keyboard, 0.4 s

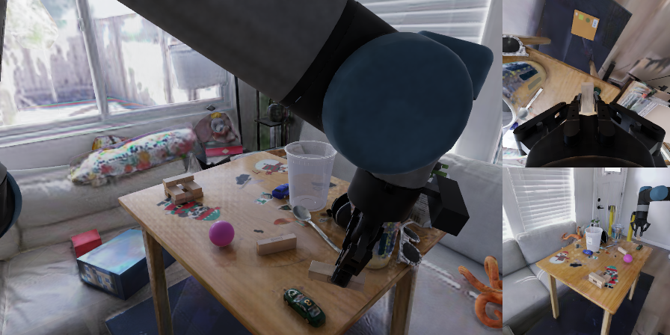R 124 305 363, -24 97 10, -39 -1 -92, 23. Camera 388, -1 39 92, 100 2 0

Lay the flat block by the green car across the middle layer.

> a54 r1 w127 q17 x23
